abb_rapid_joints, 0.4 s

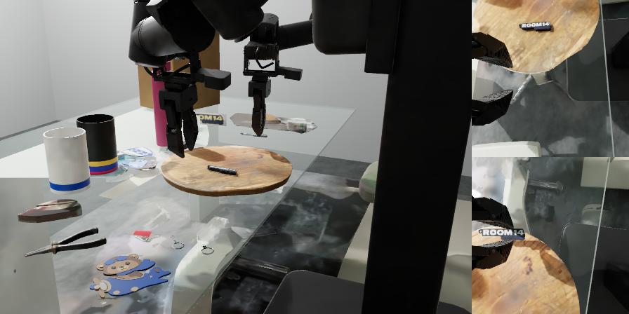R joints -13 -41 44 -106 67 -54 76, 243 -173 77, 0 -2 -100, -15 99 -2, 19. L joints -14 57 -36 -108 -54 -54 -64, 281 223 127, 0 -16 -99, 0 99 -16, 39. Camera -255 1147 481, 38 -87 -33, -92 -40 1
T_ROB_R: MoveAbsJ [-12.9,-41.3,44.3,-106.4,66.8,-53.9,76.2], vmax, fine, tool0;
T_ROB_R: g_MoveTo 19.4;
T_ROB_L: MoveAbsJ [-14.0,56.7,-35.9,-107.6,-54.0,-54.1,-63.6], vmax, fine, tool0;
T_ROB_L: g_MoveTo 38.8;

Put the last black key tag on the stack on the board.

T_ROB_R: MoveAbsJ [-16.6,-22.5,49.5,-99.4,66.8,-41.7,88.7], vmax, fine, tool0;
T_ROB_R: g_MoveTo 13.7;
T_ROB_L: MoveAbsJ [-13.8,57.3,-35.6,-107.6,-53.9,-54.3,-63.3], vmax, fine, tool0;
T_ROB_L: g_MoveTo 39.8;
